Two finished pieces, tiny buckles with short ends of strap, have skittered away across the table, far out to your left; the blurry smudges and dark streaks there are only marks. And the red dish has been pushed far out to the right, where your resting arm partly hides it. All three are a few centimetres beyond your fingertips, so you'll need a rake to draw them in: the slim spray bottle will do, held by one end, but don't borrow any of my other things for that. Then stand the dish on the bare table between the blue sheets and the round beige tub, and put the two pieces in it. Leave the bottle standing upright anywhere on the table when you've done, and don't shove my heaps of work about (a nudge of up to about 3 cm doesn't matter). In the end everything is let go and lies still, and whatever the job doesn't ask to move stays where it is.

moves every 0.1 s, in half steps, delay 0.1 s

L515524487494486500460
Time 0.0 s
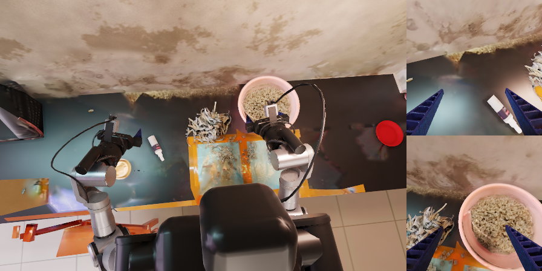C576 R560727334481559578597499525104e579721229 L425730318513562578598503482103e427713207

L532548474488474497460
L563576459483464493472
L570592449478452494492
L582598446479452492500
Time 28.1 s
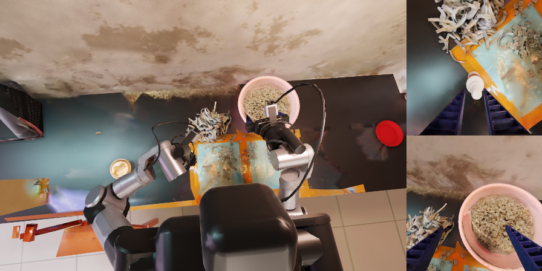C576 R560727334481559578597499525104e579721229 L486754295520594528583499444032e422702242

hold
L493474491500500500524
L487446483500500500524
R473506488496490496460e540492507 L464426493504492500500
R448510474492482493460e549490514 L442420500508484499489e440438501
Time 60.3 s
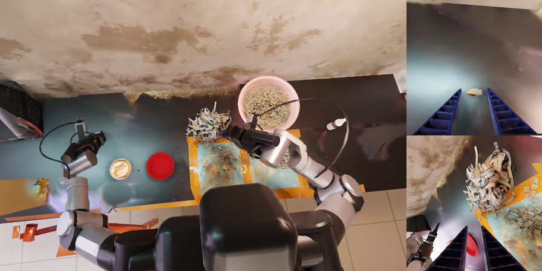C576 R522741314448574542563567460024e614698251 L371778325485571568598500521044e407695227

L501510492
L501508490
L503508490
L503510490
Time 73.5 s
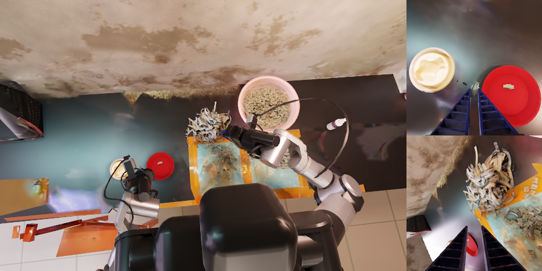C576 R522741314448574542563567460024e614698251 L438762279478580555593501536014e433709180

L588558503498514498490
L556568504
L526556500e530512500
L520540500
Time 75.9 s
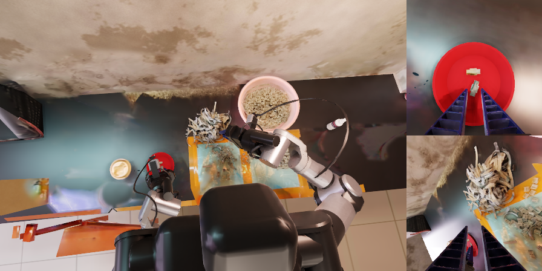C576 R522741314448574542563567460024e614698251 L452774282482581555595500531024e441715186

L471414560492502499535
L469404570492500497522
L469408566490498497500
L472424554494498498500
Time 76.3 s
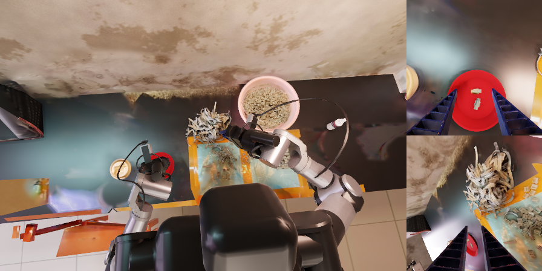C576 R522741314448574542563567460024e614698251 L447757293484587547595500531059e436717204

L481442545496500498500
L484464527
L488470523498500500500
L493488508e478488522
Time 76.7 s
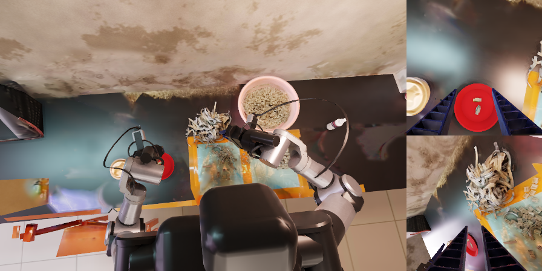C576 R522741314448574542563567460024e614698251 L444749299486588545595500530059e434717217

L496494506e479490508
hold
hold
hold
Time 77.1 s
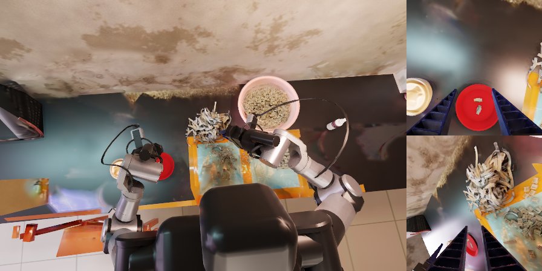C576 R522741314448574542563567460024e614698251 L443748300486588544595500531059e432716219

hold
hold
hold
hold
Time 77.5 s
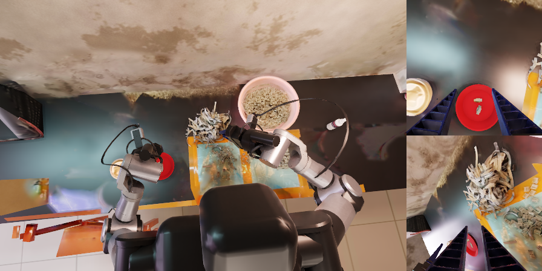C576 R522741314448574542563567460024e614698251 L443748300486588545595500531059e432716219

hold
hold
hold
hold
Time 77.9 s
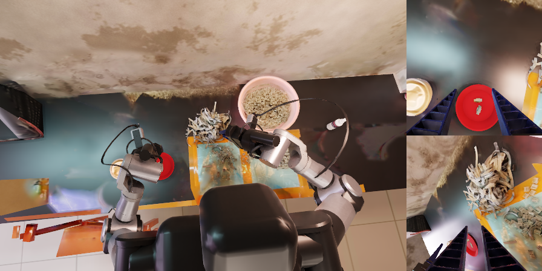C576 R522741314448574542563567460024e614698251 L443748300486588545595500531059e432716219

hold
hold
hold
hold
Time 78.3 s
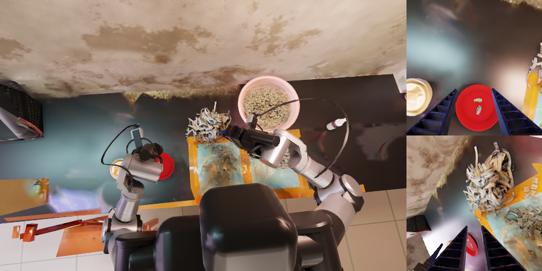C576 R522741314448574542563567460024e614698251 L443748300486588545595500531059e432716219

done
